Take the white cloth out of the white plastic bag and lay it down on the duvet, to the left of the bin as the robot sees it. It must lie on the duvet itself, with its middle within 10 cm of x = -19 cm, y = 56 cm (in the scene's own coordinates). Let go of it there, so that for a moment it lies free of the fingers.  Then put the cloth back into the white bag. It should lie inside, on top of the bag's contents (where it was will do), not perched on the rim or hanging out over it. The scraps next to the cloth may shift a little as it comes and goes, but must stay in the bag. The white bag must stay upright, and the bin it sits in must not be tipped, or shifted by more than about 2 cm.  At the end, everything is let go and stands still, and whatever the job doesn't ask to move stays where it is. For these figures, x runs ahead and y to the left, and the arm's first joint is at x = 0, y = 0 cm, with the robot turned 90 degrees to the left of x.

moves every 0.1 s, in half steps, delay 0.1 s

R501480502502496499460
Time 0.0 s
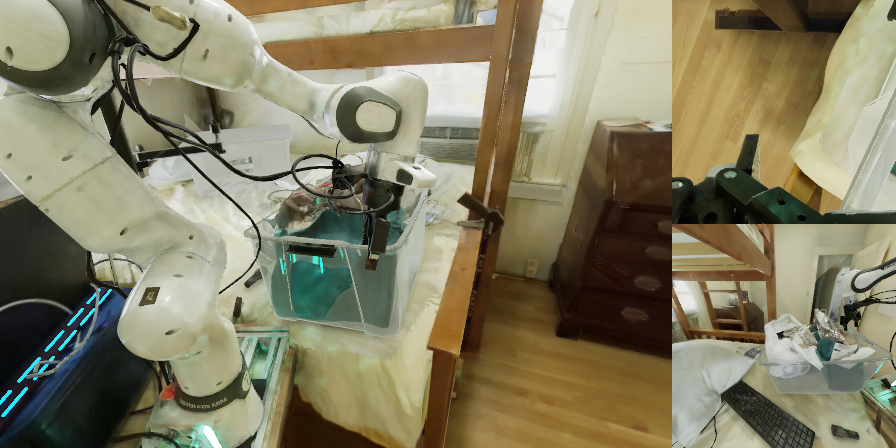C527 R510598393478596482498518598084e419496361

R501460502504492501460
R499420504510484499460
R498386507515478500460
R495346512519472501469
R490320516521468500478
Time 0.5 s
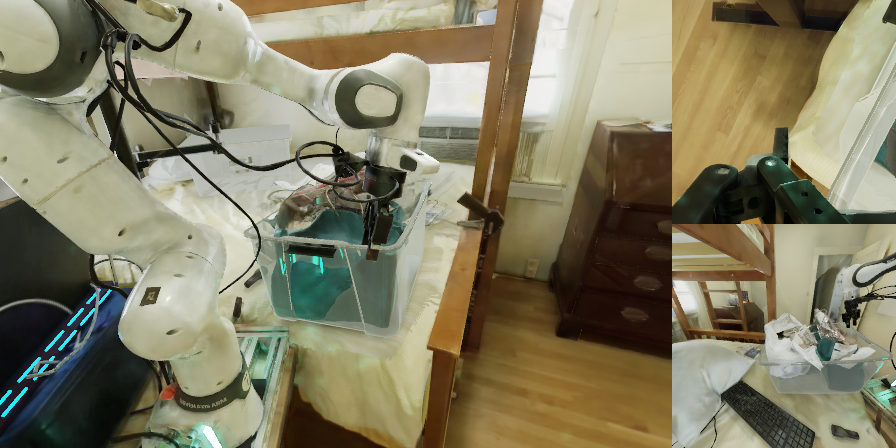C527 R511589393479597484491514599049e417497360

R489310533523464501487
R488310552525462501500
R489328587528460502500
R490346612528458504500
R493380636531452505500
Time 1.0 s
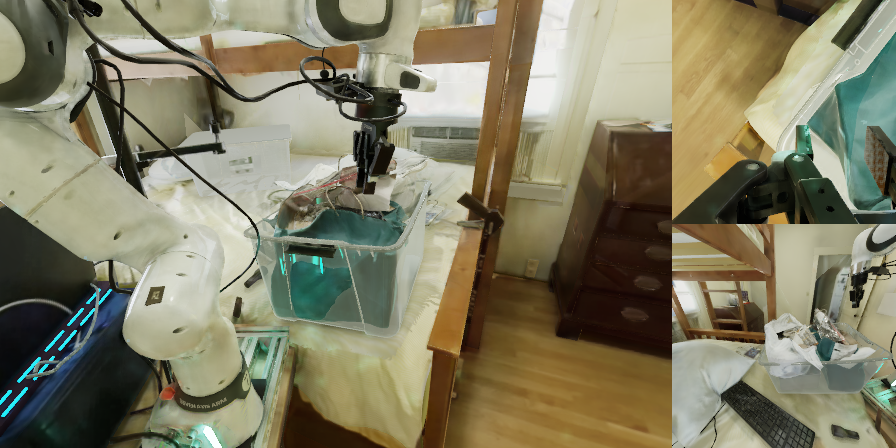C527 R509557402485599494470501595032e413498356

R498406651531446507500
R501440667531444507500
R502460679530446508500
R504478687527450506500
R509486694526454505500
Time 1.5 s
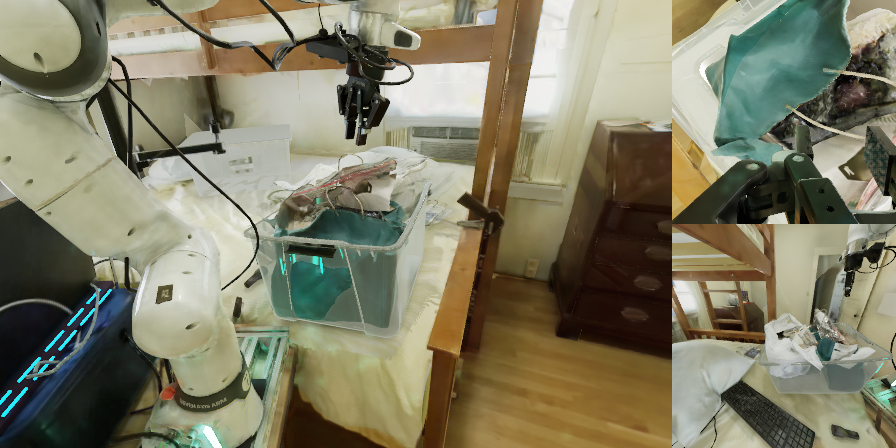C527 R507543430484598508442484580032e423496357

R509490696526458503500
R510490698526460503500
R510490683528456504500
R509488673532452503500
R508502663530456503500
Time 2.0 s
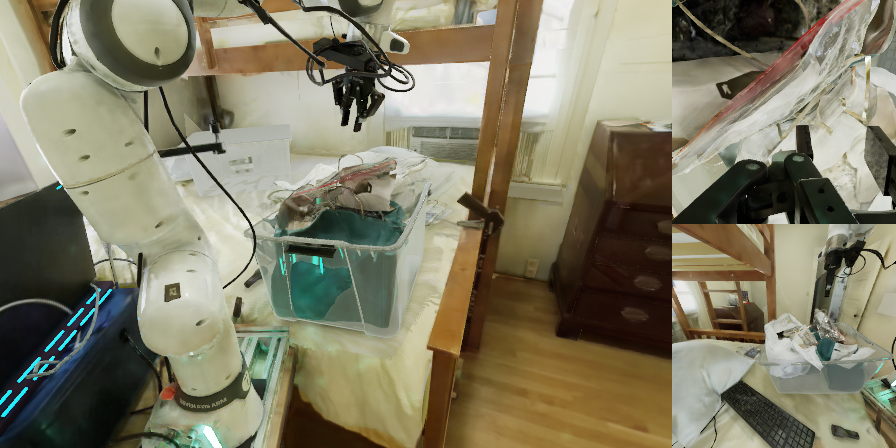C527 R506544466479596518422473556032e441495366

R507514661528460504500
R503548654524468503500
R499574649520474502500
R498590618515480502500
R500594590511484501500
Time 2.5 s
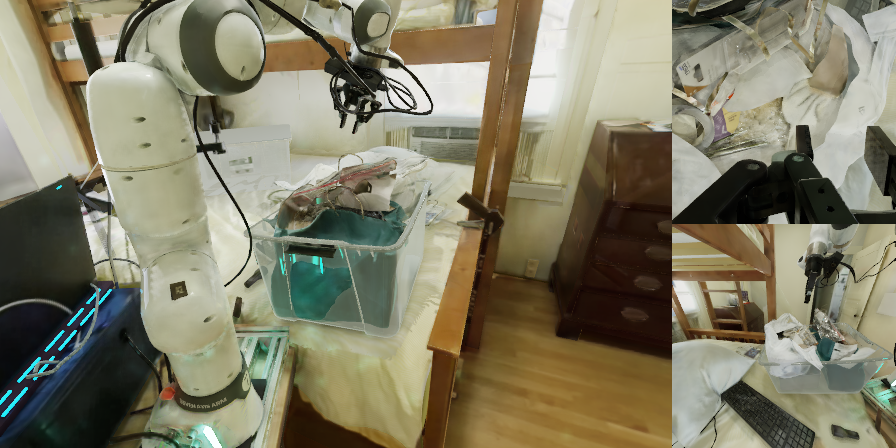C527 R504552490474593526414465538032e453498374

R505576557508488498500
R507560536505490496500
R507534517505494494500
R506514506502496493500
R507504502502496493500
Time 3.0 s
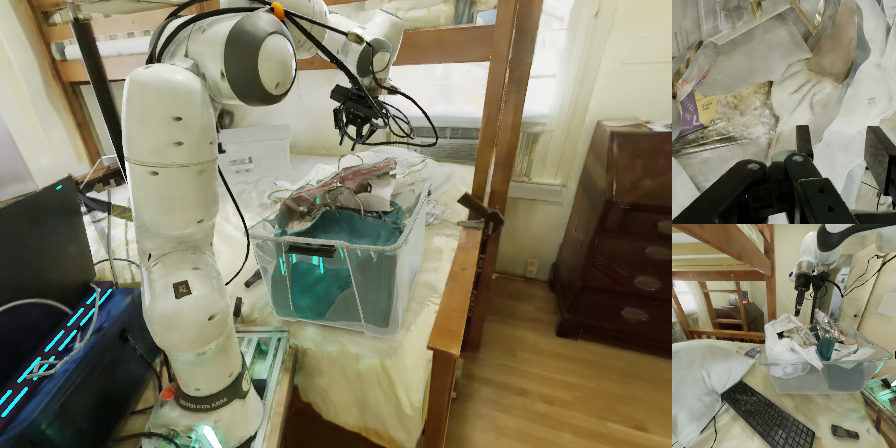C527 R504565500470591528413462532032e460501380

R506500500502498493500
R506500500502498493500
R506500500502498493500
hold
hold
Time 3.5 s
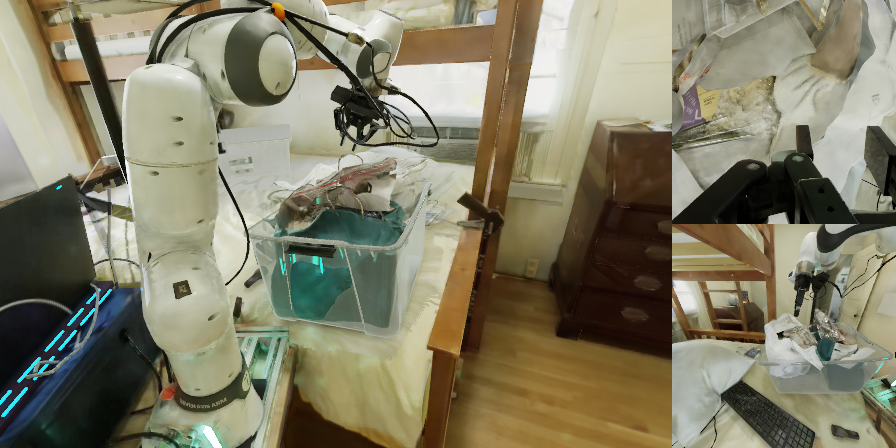C527 R504565501471591529412463531032e460501380

R499500496
R498498494
R499498496
R499498496
hold
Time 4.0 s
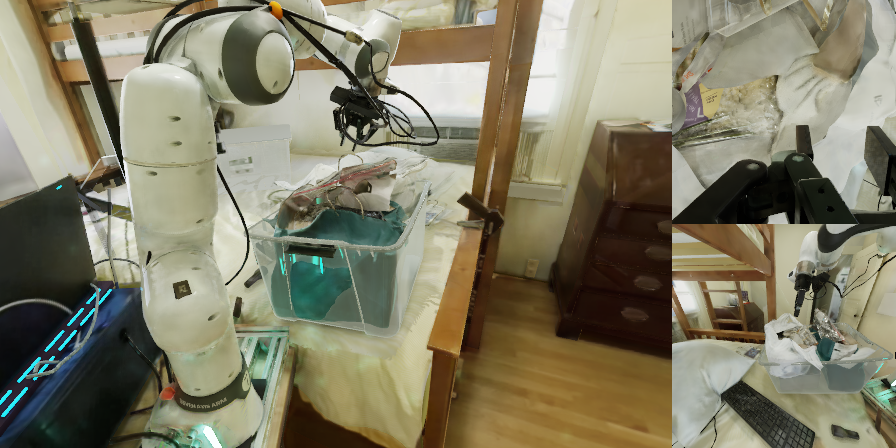C527 R504565500473592529412464530032e460501379

hold
hold
hold
R500528513502502501500
R497554526506502500500
R493568531508502500500
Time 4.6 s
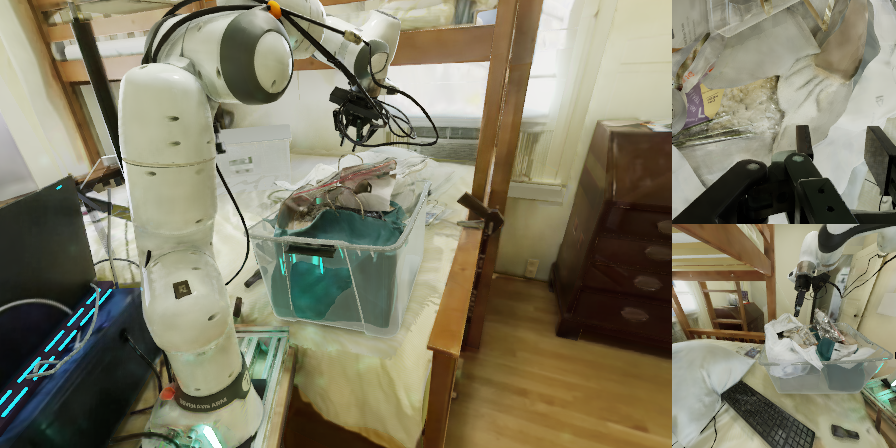C527 R505568501474592530411465531032e459501379

R485580540511502501500
R480584546511502503500
R478576544512502505500
R477578547510502505500
R475576547508500506500
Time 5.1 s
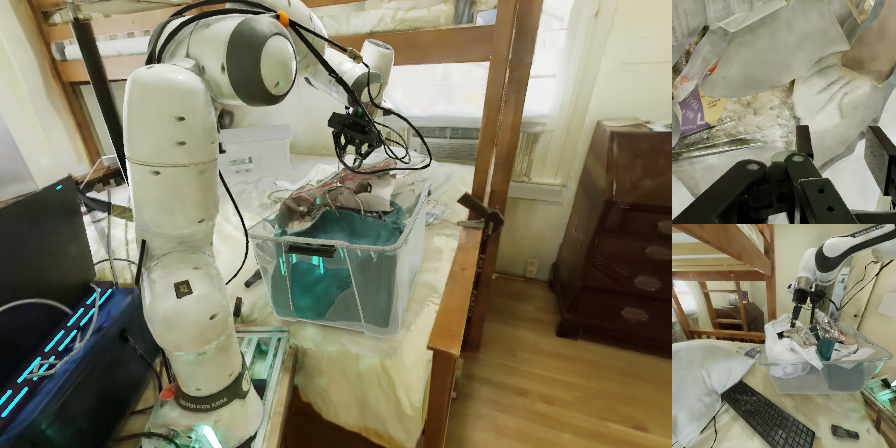C527 R504583506477591534411466530032e461502381

R474570545506500506500
R478550538504500507500
R481542535504500507500
R485536532504500505500
R485534532
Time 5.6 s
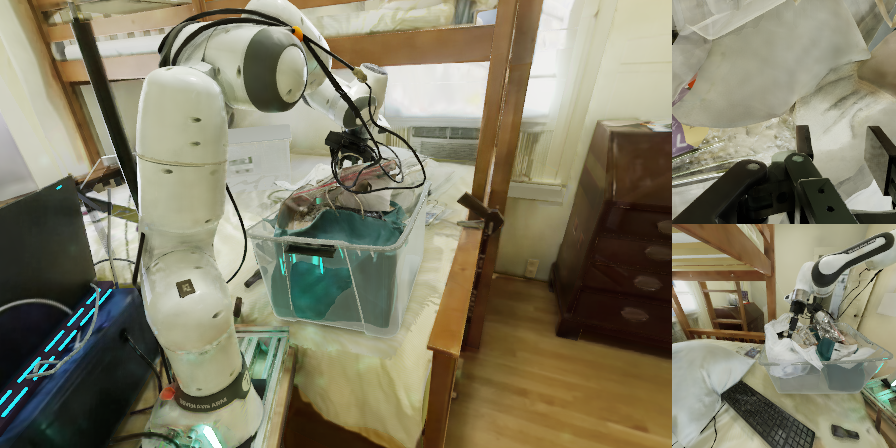C527 R501593510477590536411465530032e463504384

R484532530
R485528527
R489526524
R490524522
R490522522
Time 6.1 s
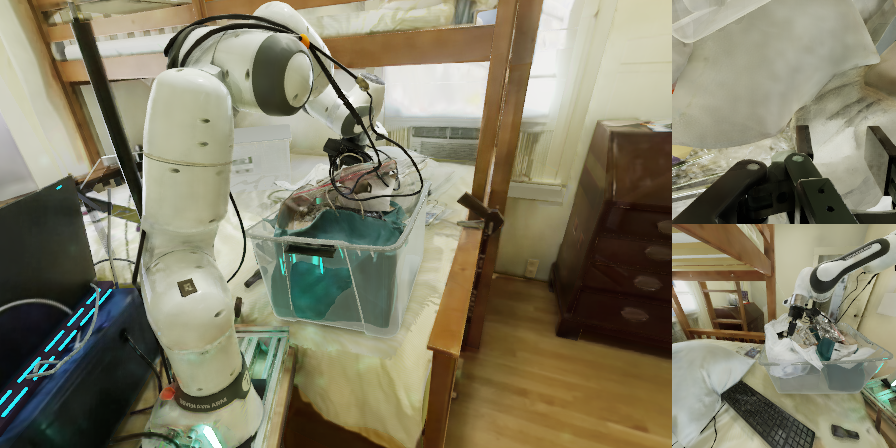C527 R499597513476590537411464529032e465505386

R490522522
R492520521
R493516519
R494510516
R496508514
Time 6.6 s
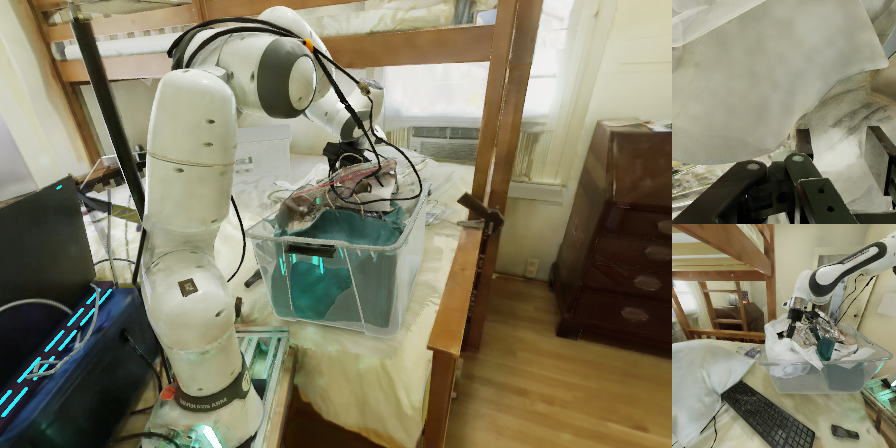C527 R498600514476590537411464529032e466506387

R496506514
R496504514
R498502513
R499502511
R500502508
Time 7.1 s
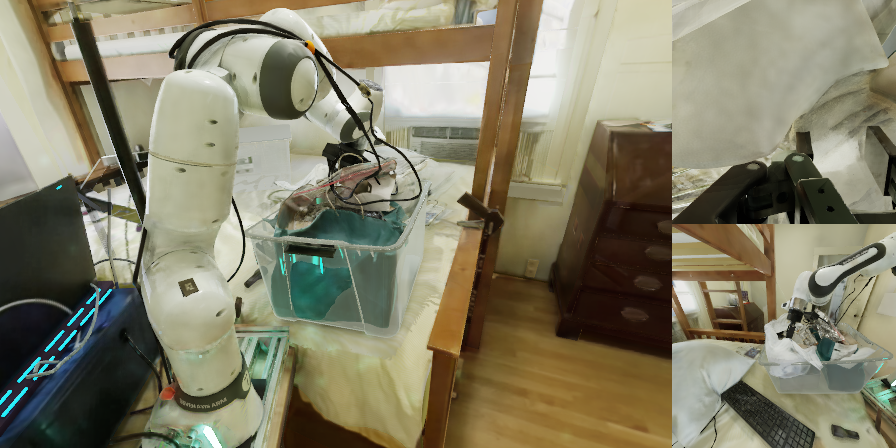C527 R498601515475589537411464529032e466507388

R500500506
R501500504
hold
hold
hold
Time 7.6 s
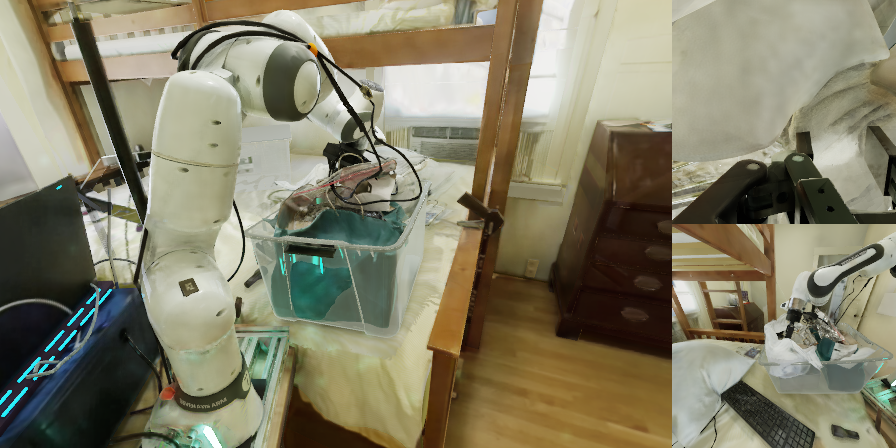C527 R498601516475589537412463529032e467507388

hold
hold
hold
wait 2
R499500496498500501468
R499500496498500501468
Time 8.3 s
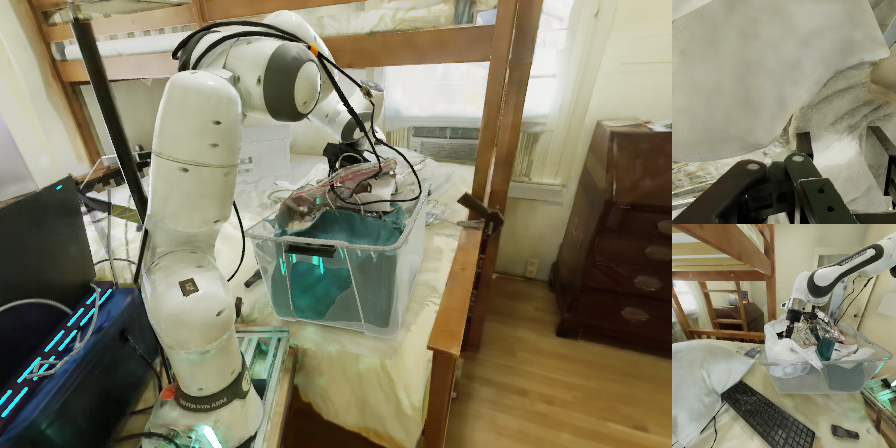C527 R498601516475589537412463529030e467507388

R499500496500500500471
R501504496500500500480
R498508494500500500488
R496506495500500500490
R496506495500500500490
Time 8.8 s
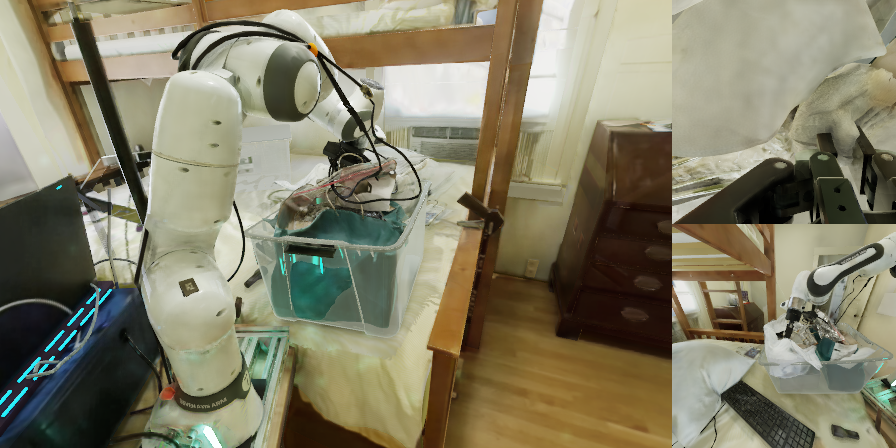C527 R498600516475589537412463530010e467507388

R496506495500500500490
R496506495
R496506495
R496506495
R496506495
R496504495
R496504495
R497504497
R497504497
R497504497
R497504497
R497504497
R497504497
R497504497
R497504497
R497504497
R497504497
R497504497
R502486493496500495490
R508468491493500490490
R514448490487500485490
R521430487484502482490
R531412486477506478490
R539400484469508474490
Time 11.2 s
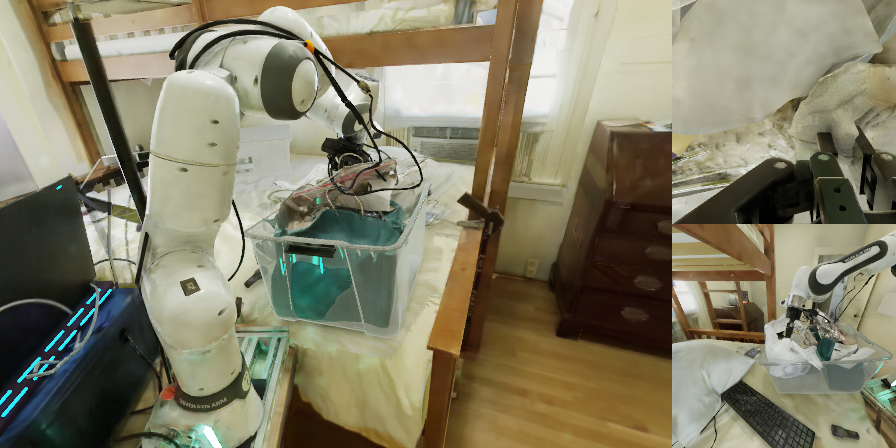C527 R499598515480593531410470531010e466507388

R542390481465508475491
R546386478462508478491
R543378476468508483491
R541376477475506487491
R529372487489502491491
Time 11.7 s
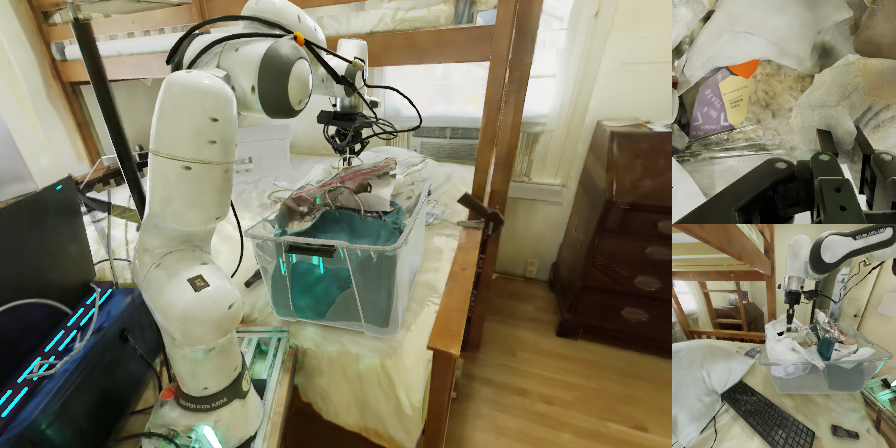C527 R505580509495599509408492538009e463507391

R520370496500500494491
R509368502507498496491
R502366501511496495491
R498396499509496495491
R495426497505494496491
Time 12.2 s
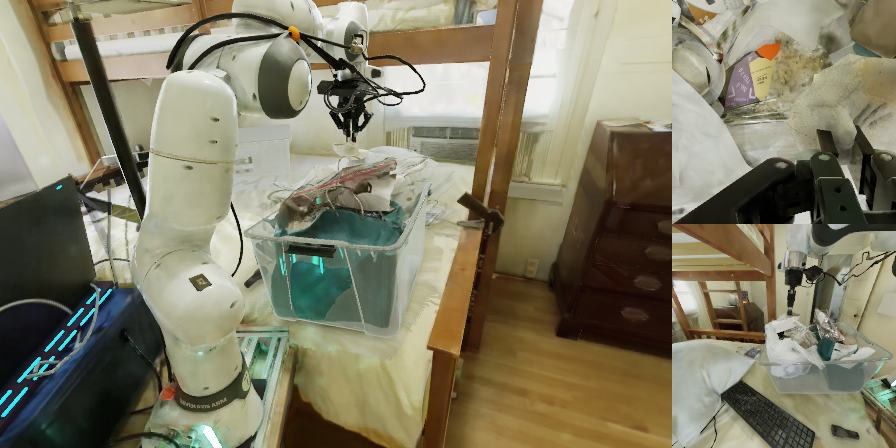C527 R507563508498599510408494539009e463507392

R495454497504494499491
R495468497
R498472499
R498472499
R498474499
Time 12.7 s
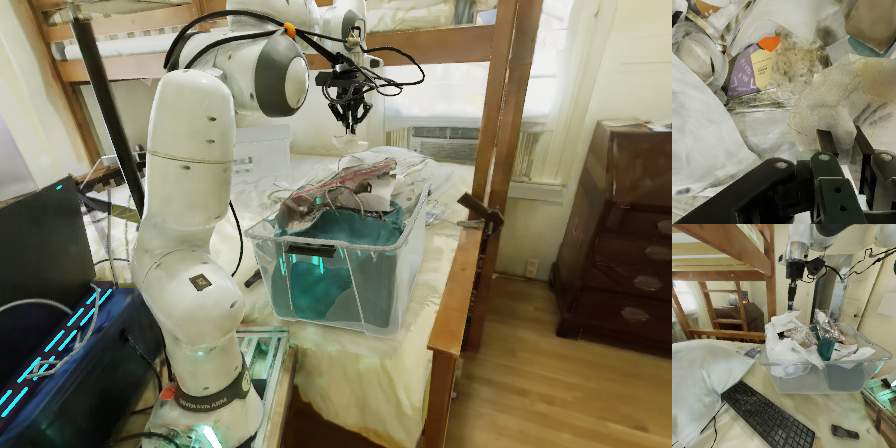C527 R507558508499599511408495538009e462507391

R496480499
R496488499
R496494499
R496500499
hold
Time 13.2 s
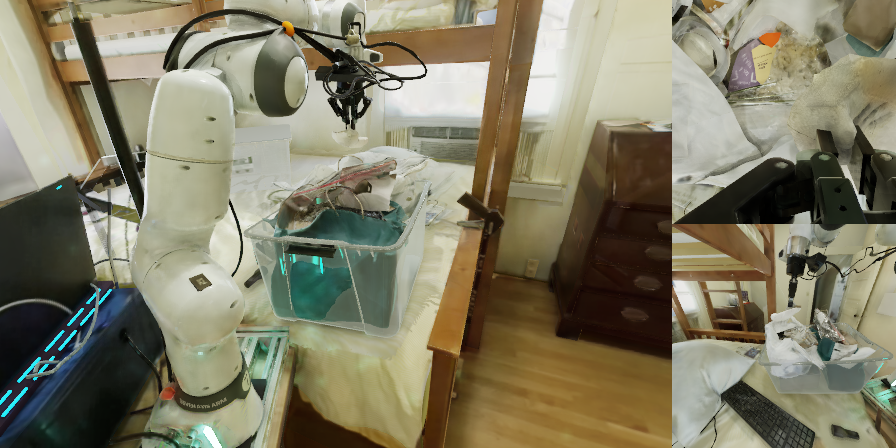C527 R507555508499599512407495536009e462507391

hold
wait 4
R482502495
R464502492
R430502484503500497491
R402500480505500496491
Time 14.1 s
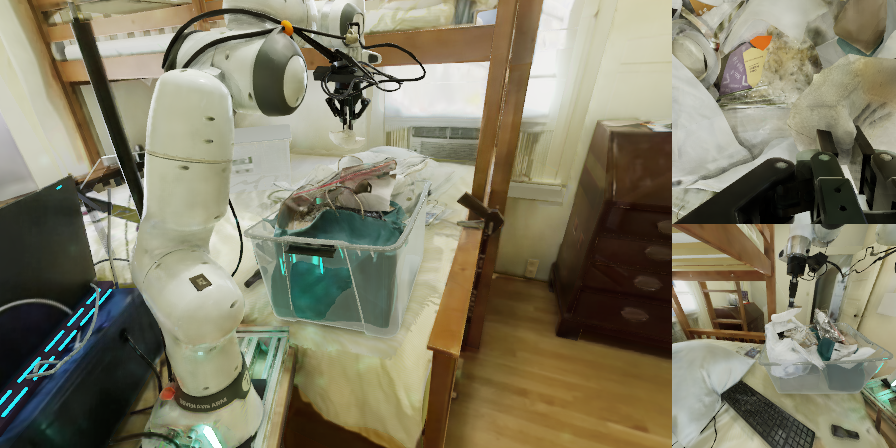C527 R504555508497599512407493535009e460506390

R370500472510500493491
R351500464512502492491
R339504457512504490491
R335506452512506490491
R336508449514506490491
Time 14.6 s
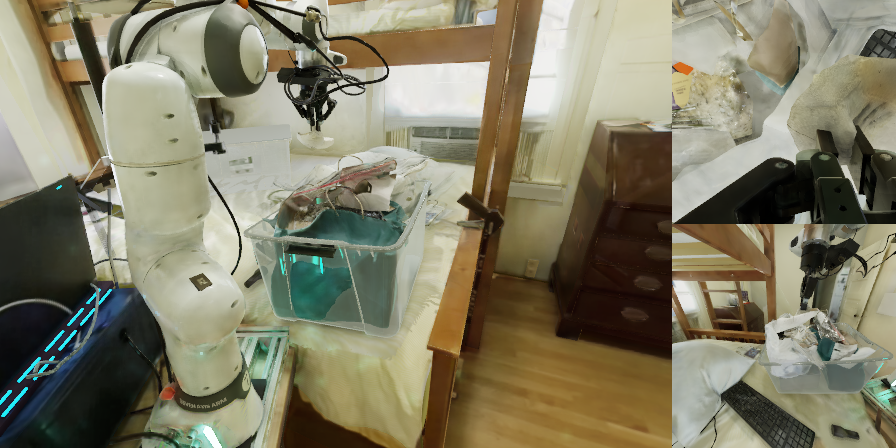C527 R478554505496599516405491530009e447499379

R339508451515506489491
R342512454515506489491
R344512455518506490491
R345524459518506490491
R348534460520506492491
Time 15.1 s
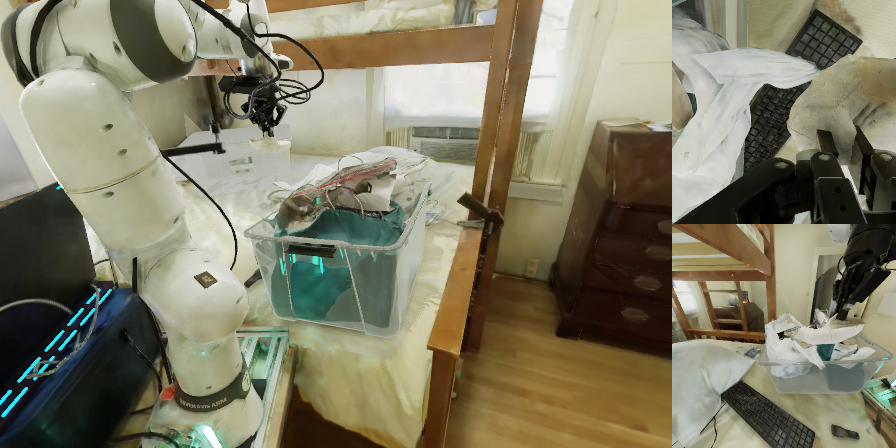C527 R444555497498597522404492527009e429495364

R355556464520506492491
R362574467520506492491
R379598472517506493491
R390616475513506494491
R413634482509508495491
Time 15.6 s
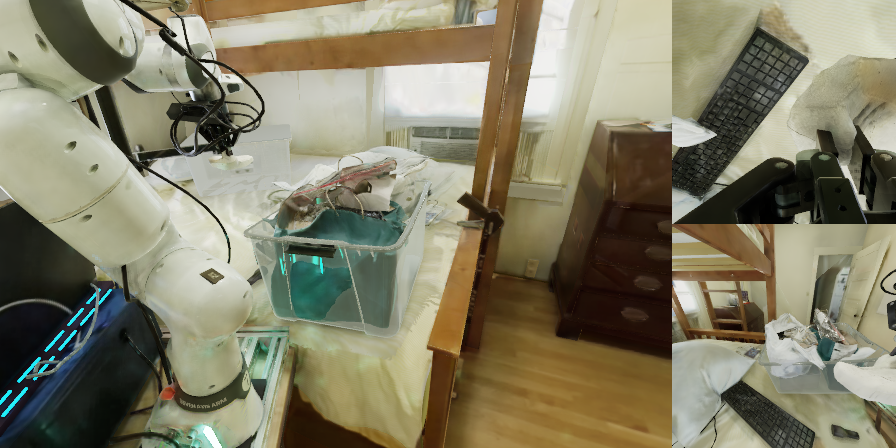C527 R412569490501595530403493525009e417497352

R428646489508508498491
R446656495506506500491
R457664503506506500491
R470670511506504500491
R476672516504504501491
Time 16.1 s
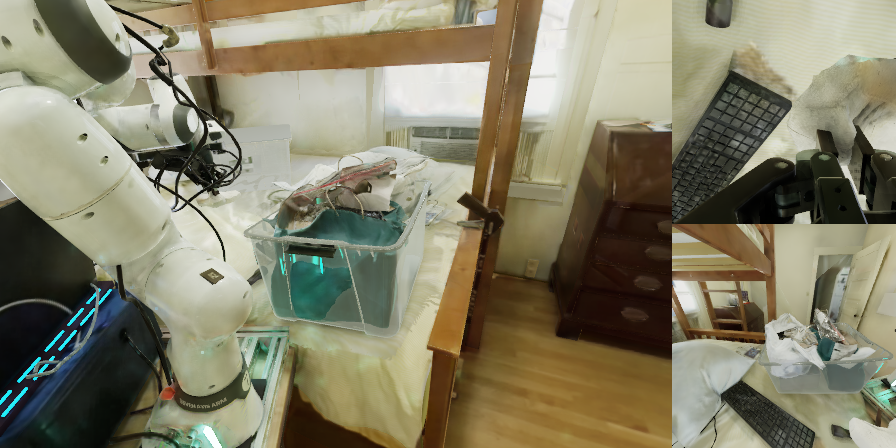C527 R402599486504595531404495527009e417497356

R480656517
R470612519505500509491
R461576522507500515491
R455566524507500517491
R453574523507500517491
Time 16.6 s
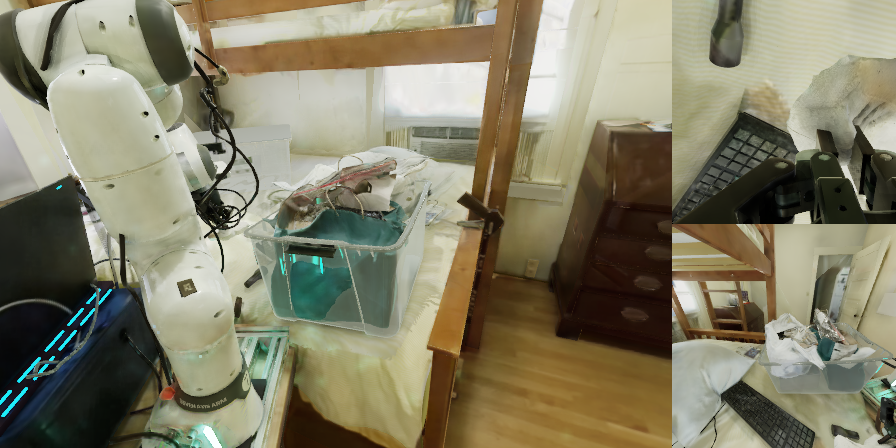C527 R404623485510594531404501527009e429498375

R450590521505500517491
R448588516501500516491
R450574515500500515491
R456540520502500512491
R463514522505500509491
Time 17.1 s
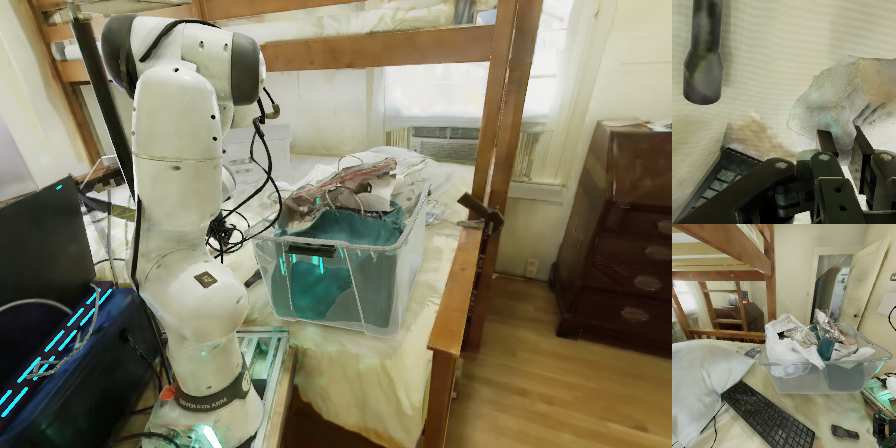C527 R401638485506595531404497527009e446502390

R469498522506500506491
R473492521506500505491
R476490518506500505491
R478492517506502505491
R481494512506502505491
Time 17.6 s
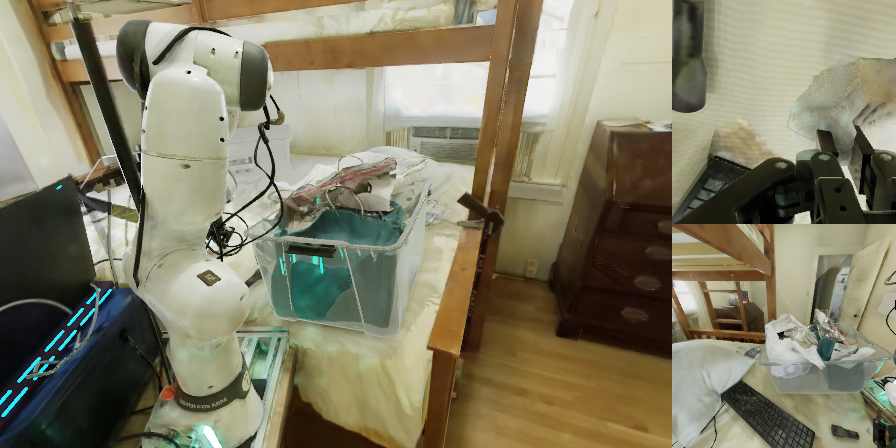C527 R400638486504595531404495527009e447504393

R486498508
R491500505
R497500503
hold
hold
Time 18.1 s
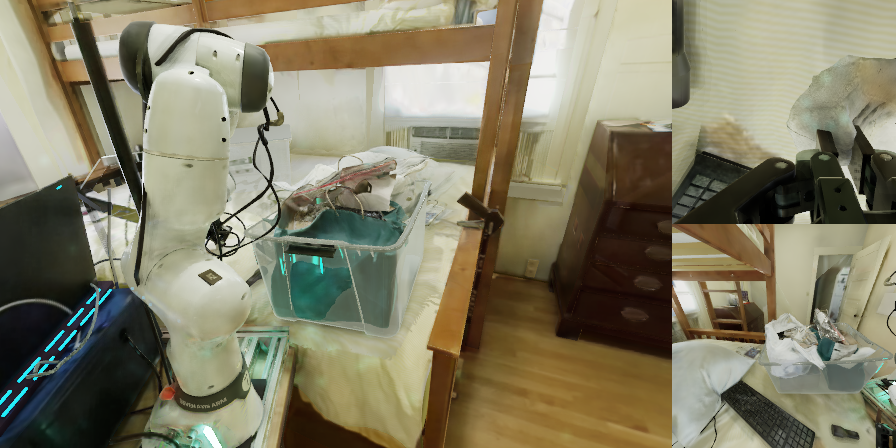C527 R398638488503594533404493528009e447505394

hold
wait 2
R501524498
R501548498
R499546498
R495554504
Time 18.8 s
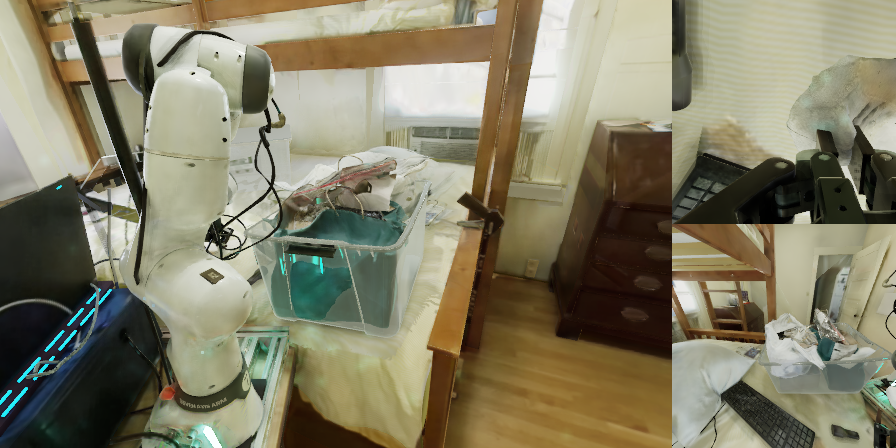C527 R398641488504594534404494528009e448506396

R495552510
R495550512
R495538510
R495532512
R496526514
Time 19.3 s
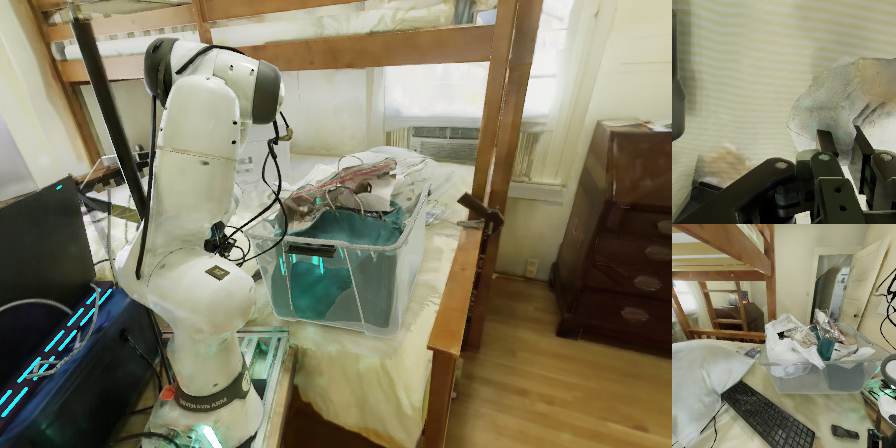C527 R399649488503594533404493528009e450510403

R496524514
R497522511
R497522511
R497520511
R499520511
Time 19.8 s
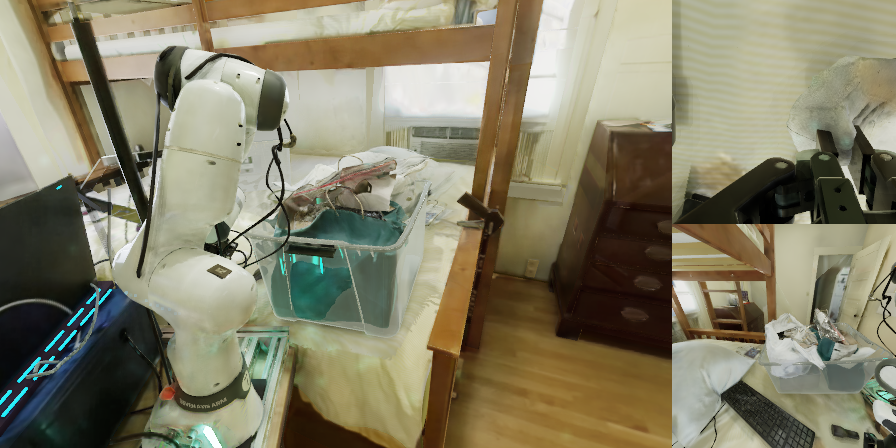C527 R399653490502594533404493528009e451514406

R498516509
R498512507
R497506505
R497504503
hold
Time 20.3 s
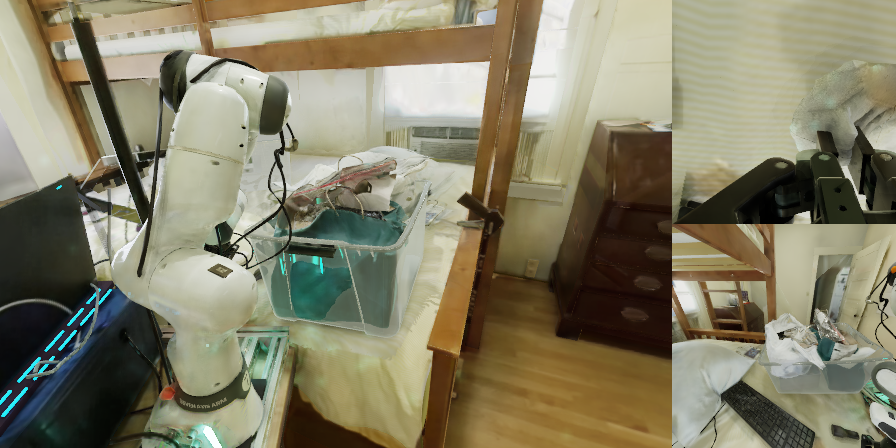C527 R398656491502594533404492528009e451515408

hold
hold
hold
R502500501499500498523
R502500501499500498523
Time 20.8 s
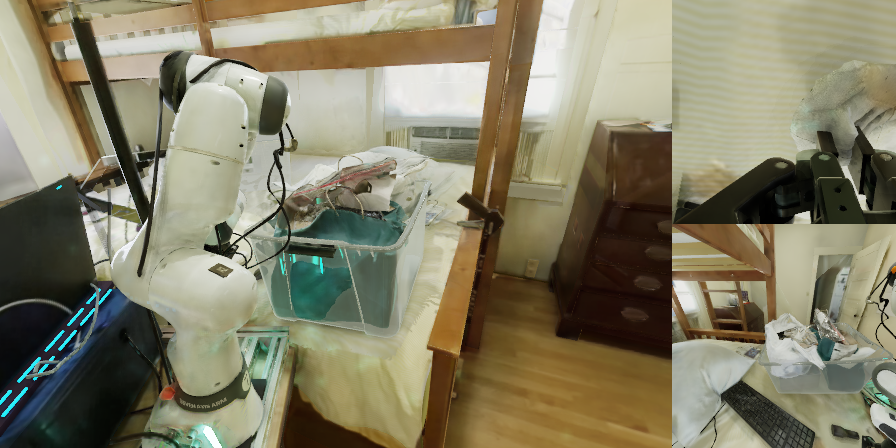C527 R398656491502594533404492528009e451516409

R504500501499500498522
R504500499499500498514
R504502499499500498505
R501500498
hold
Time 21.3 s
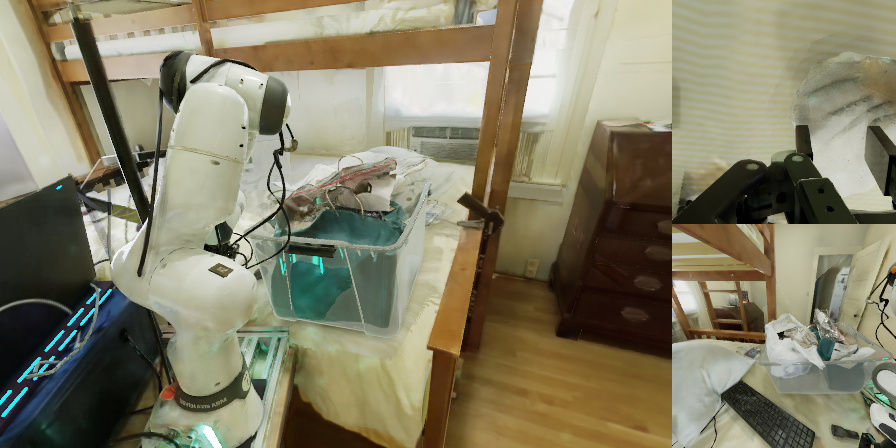C527 R398656491503594533404493528032e451516409

hold
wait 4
R499472490
R498442480
R500444479
R510454478
